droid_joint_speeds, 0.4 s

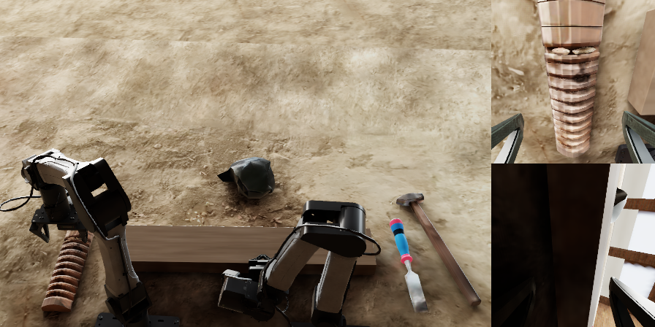R joints 86 85 17 -9 66 -17, 167 -64 41, 92 3 -40, 40 4 92, 72. L joints 47 95 72 -68 0 45, 197 442 102, -1 -1 -100, 3 -100 1, 95. Camera -841 -82 1266, 76 5 -65, 6 -100 0

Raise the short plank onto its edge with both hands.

[-0.01, 0.00, -0.01, 0.03, 0.00, -0.02, 0.26, 0.00, 0.00, 0.00, 0.00, 0.00, 0.00, 0.03]
